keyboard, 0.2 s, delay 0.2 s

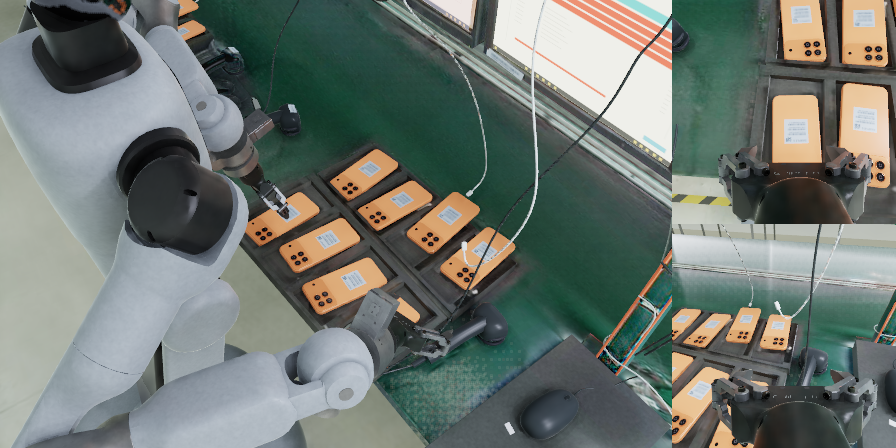R 147 886 552, 52 58 63, 77 -1 -64, 102. L -132 1003 895, 27 94 21, 64 -1 -77, 93. Camera 1063, 0 77 64, 100 0 0

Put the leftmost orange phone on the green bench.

L> d1 f2 s3 x1
